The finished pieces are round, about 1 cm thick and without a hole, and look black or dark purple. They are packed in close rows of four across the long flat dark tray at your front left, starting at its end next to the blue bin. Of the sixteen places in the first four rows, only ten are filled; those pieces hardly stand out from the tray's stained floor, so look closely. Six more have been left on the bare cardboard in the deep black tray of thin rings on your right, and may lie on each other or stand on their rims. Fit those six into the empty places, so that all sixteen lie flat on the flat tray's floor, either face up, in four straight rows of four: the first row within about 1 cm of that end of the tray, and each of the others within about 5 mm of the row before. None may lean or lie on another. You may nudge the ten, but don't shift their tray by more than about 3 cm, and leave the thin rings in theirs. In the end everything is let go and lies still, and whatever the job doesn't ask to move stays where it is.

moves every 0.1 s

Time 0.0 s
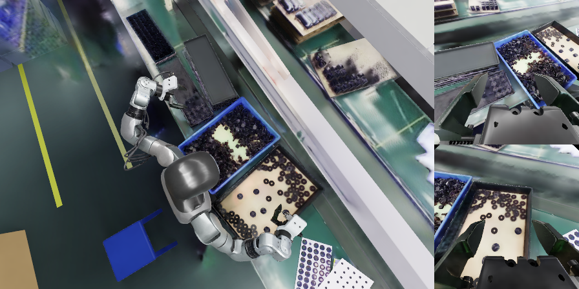C574 R577703239547563562578505437082e523697203 L471685355582558501505494400082e420672314

L513509497498500498500
L526517494497500496500
L544529486494500494500
L554537481492500494500
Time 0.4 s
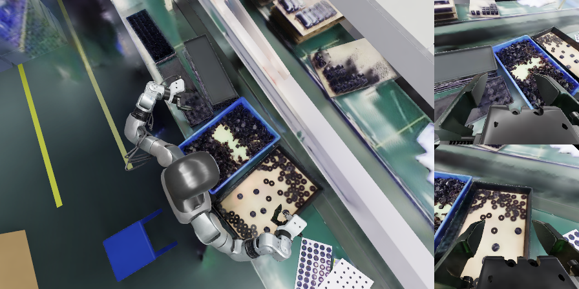C574 R577703239547563562578505437082e523697203 L481690354585552501507491401082e421678316

L560541476491500495500
L562542473491500496500
L557539470492500498464
L552536468492500500464
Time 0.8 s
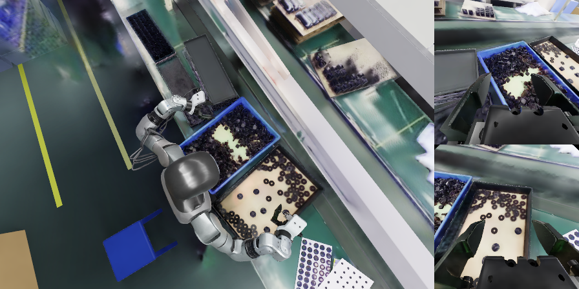C574 R577703239547563562578505437082e523697203 L502703347589546499508483402061e428688320

L550532465494500502477
L552529462495500502495
L551527458496501503500
L549527454496502505500
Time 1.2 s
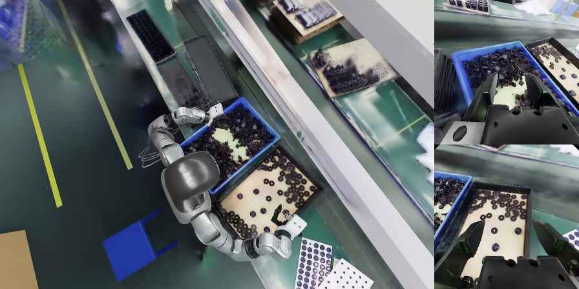C574 R577703239547563562578505437082e523697203 L521711336588547498510478403047e439695325

L547525450498502507500
L545524447500503509500
L543521441505504511500
L541521438508504512500
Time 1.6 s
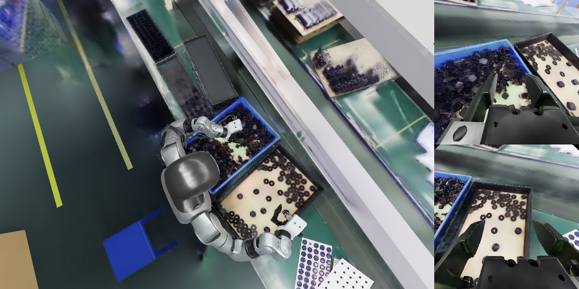C574 R577703239547563562578505437082e523697203 L539716318585553498510481402047e459702326

L532518440511505512500
L523516441513506513500
L508512438513512510500
L497510429510517507500
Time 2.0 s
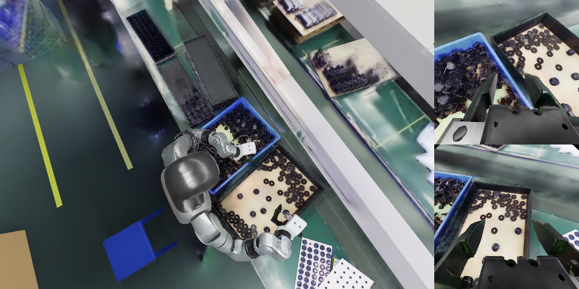C574 R577703239547563562578505437082e523697203 L547722296577564497502493400047e478707319

L486508432507520504500
L482502436505521500500
L477503434504525500500
L473506429503528502500
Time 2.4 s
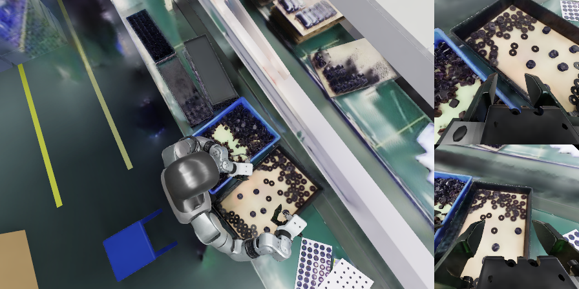C574 R577703239547563562578505437082e523697203 L540725274572567482479497402047e483709311

L474516431505530509500
L476524437508531516500
L483530455513526522500
L488530470515521524500
